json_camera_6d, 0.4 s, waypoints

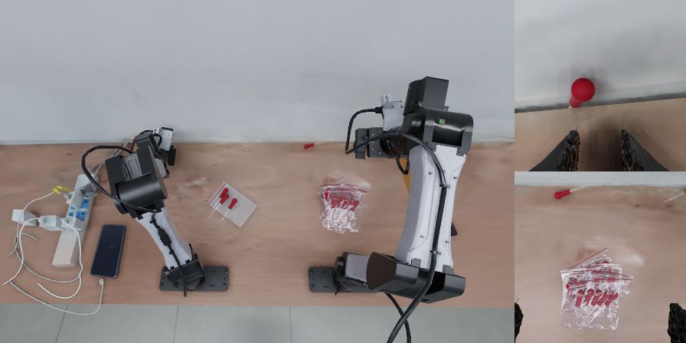R 293 -60 668, -1 3 100, 100 1 1, 94. L -353 -92 1013, -16 -40 90, 96 16 24, 30. Camera 859, -1 -48 -88
{"right": {"position": [0.293, -0.060, 0.668], "rotation": [0.008, -1.000, 0.026, 1.000, 0.008, 0.007], "gripper": 0.094}, "left": {"position": [-0.353, -0.092, 1.013], "rotation": [0.238, -0.902, -0.359, 0.958, 0.158, 0.239], "gripper": 0.030}}

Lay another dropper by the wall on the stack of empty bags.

{"right": {"position": [0.293, -0.060, 0.668], "rotation": [0.008, -1.000, 0.026, 1.000, 0.008, 0.007], "gripper": 0.094}, "left": {"position": [-0.356, -0.114, 1.004], "rotation": [0.258, -0.860, -0.440, 0.954, 0.154, 0.257], "gripper": 0.030}}
